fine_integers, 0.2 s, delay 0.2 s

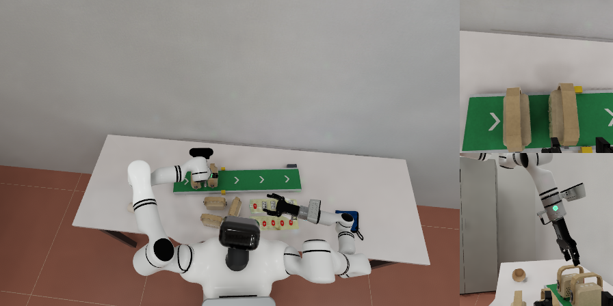R 271 -139 246, 30 95 -9, 95 -30 0, 62. L 415 133 215, 37 0 -93, 0 -100 0, 47. Camera -120 2 1398, 49 2 -87, 1 -100 -2
27127,-13895,24648,-15063,-10982,-13805,6200,41548,13273,21492,-30828,-56,-5898,4660

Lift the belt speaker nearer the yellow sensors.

27131,-13893,24623,-15068,-10965,-13802,6200,45218,12688,18255,-30554,10,-7301,4624
